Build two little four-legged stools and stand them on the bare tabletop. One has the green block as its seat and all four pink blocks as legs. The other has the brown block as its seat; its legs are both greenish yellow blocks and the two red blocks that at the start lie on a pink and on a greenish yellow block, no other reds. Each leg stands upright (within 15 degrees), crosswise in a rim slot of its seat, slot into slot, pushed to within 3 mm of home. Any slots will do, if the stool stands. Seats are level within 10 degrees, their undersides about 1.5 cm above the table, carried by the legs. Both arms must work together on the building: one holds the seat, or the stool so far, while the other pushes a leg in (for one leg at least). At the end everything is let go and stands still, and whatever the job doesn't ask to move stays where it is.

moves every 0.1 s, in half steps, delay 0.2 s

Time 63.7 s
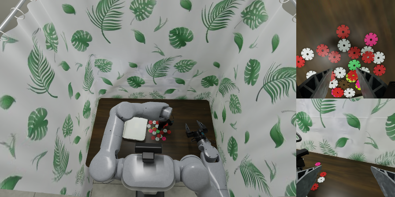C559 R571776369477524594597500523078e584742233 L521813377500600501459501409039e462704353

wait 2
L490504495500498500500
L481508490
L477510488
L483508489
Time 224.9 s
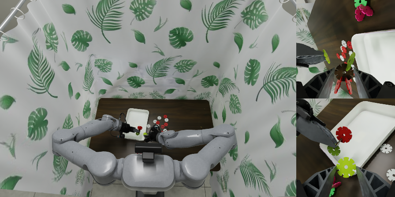C559 R490799356440569540577537552031e599721323 L479801364581559497446576536031e386715318

R475492484493514515500
R475500494497506508500
R479506508499506506500
R479508510498504504500
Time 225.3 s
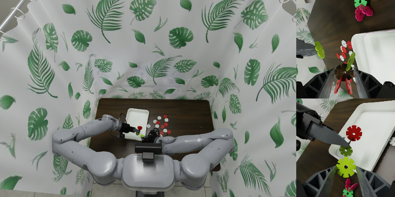C559 R485797352438564545578548539031e598727321 L479801364581559497446576536031e386715318

R483506510498504504500
R485502509
R487502507500504504500
R487502507500504504500
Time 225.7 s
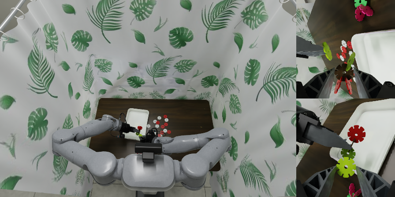C559 R482799354438563546578551536031e595730323 L479801364581559497446576536031e386715318

R489504507500504504500
R491502507
R494500505
R496496504
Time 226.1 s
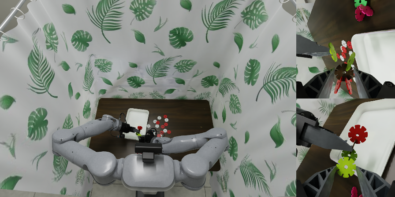C559 R480800355438562548578553534031e593732323 L479801364581559497446576536031e386715318

R496494504
R496496504
R498496504
R500496502
hold
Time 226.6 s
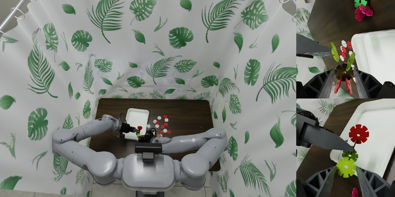C559 R479800355437561548578553534031e593733324 L479801364581559497446576536031e386715318

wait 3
R498500504498498502500
R497500508494498503500
R501502510
R501500508
R500502504
R501502506
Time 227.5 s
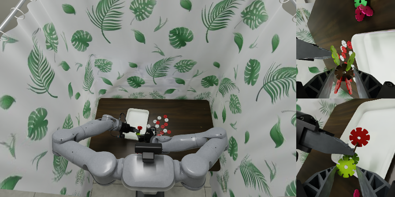C559 R479800356436562546577555533031e593732324 L479801364581559497446576536031e386715318

R501502508
R501502508
R501500512
R499500512
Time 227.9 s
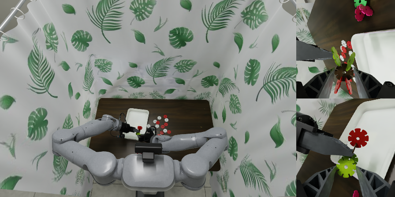C559 R479800357436562546577555533031e593732324 L479801364581559497446576536031e386715318

R499500512
R501500516
R501498516
R501498514
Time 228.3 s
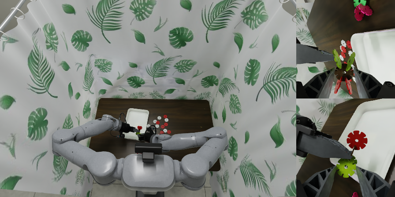C559 R479800358436562545577555533031e593732324 L479801365581559498445576536031e386715318

R501498510
R501498506
R501498506
R501498506
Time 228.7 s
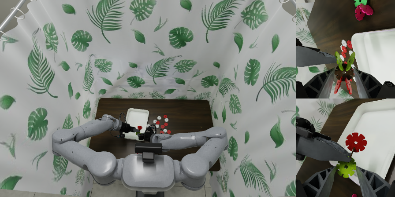C559 R479800359436562545577555533031e593731324 L479801365581559498446576536031e386715318

R501498506
R501498506
R501498506
R501498506
R501498506
R501498506
R500498504
R500498504
R500498504
R500500500
R500500496
R500500496502500502514
R500500496500500502509
R501504494
R501506490 L499498508
R501508490 L499498508
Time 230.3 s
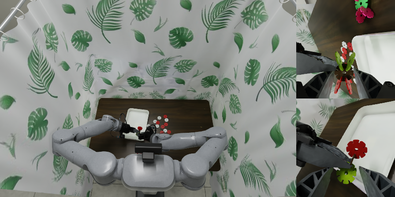C559 R478800360436561547577555534040e592732325 L479802363581559496446576535031e386715318

R501508490 L499498506
R501506490 L500498504
R505496492
R509488491
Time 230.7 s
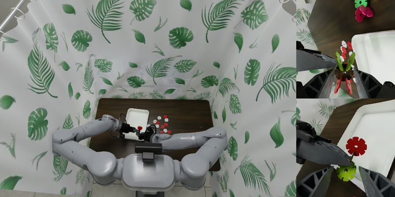C559 R479800360436561547577555534040e593731324 L479801364581559497446576535031e386715318

R530480477497494490500
R547474462494490480500
R547470466494490480500
R555482485494488482500 L509502489499496510500
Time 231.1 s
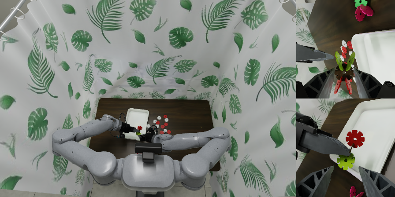C559 R483798355438566543578552535040e596728322 L479801364581559497446576536031e386715318

R568494502496488480500e539464463 L518504480498492520500
R571498512496492480500e535472461 L524496472496494518500
R568502516494492482500 L522496472496492518500
R570504522494490482500 L522498472496492520500
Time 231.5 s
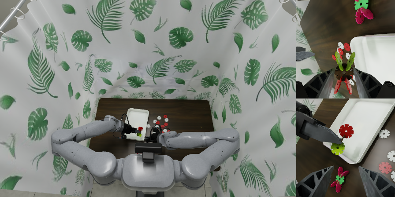C559 R495796351444576533582542540040e603720317 L481803362574567500437570533031e386714318

R571506526496492480500 L524498472496494518500
R569506526496492480500 L528498474498492518500
R570508524496490480500 L528500474498492520500
R568508524496490480500 L527498470496494518500
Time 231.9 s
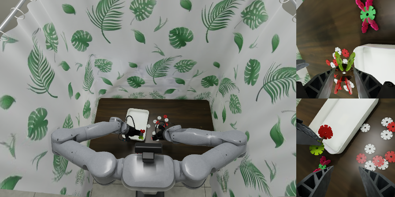C559 R508798353453585525583533545040e607715312 L484803358563578503424560526031e387713319

R568508522494490480500 L526498472496494518500
R570506524494490480500e507496487 L526500472496494520500
R568506524496490480500e505498490 L528500474498494518500
R566510520494490482500 L528500472498494518500
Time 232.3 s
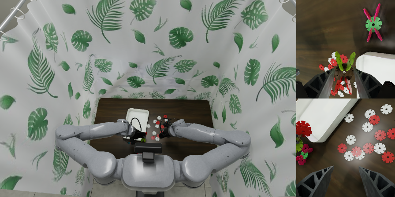C559 R522800356464592516583523551040e609711310 L488804353549587505414547518031e391714325

R568510520494490480500 L525502470496494520500
R568508522496492480500 L528500472496494518500
R566508520494490480500 L526502472496494518500e550522540
R568508520494488480500 L526504472496494520500e556524539
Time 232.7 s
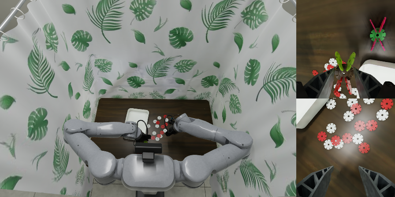C559 R536802360477597510581514557040e609711310 L493804348535594506407534512031e399716334

R562508521494488482500 L526506472496494518500
R564508519494490480500e488464525 L524514474498494518500
R568508520494490478500e481446538 L520522476496492520500
R567502528496488478500 L518522476494492521500
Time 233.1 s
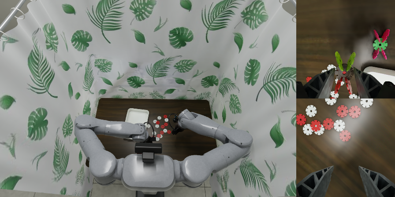C559 R550805362490599503577507563040e609708311 L496805344520598506402520505031e410720342

R538496523501492488500 L513532483496492522500
R509496511 L511544487496490526500
Re489474513 L505550490496494518500e562508519
Re487466517 L505544492e533500509
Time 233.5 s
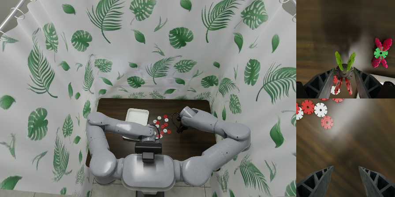C559 R560806365500600500574500567040e606701317 L499811341503600504400503497031e423724347

R503494506 L496536500
R501496506 L498528498
L500524498
Re483464517 L500520498
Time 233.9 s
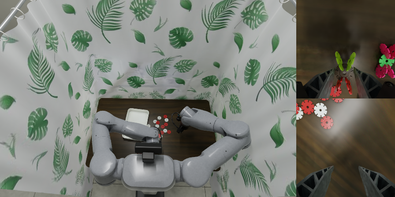C559 R560806366500600500574500568040e605697318 L500819340498600503400498495031e431725349

Re478456522 L500516498e506496503
R505494508 L500510498e506492503
L498508498
L498512498
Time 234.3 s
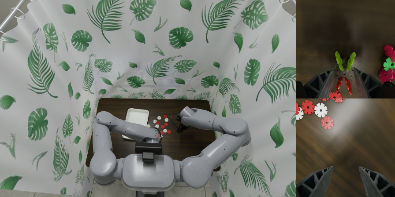C559 R560806365500600500574500568040e603694321 L500823340498600503400498496031e432727349

Re478462520 L500512498
Re474456522 L500510498
R506494503 L500508498
L500506498
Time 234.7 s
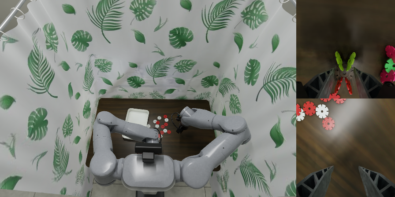C559 R559806365500600500574500567040e601691322 L500824340497600503400498495031e432727349

L500504498
hold
hold
hold
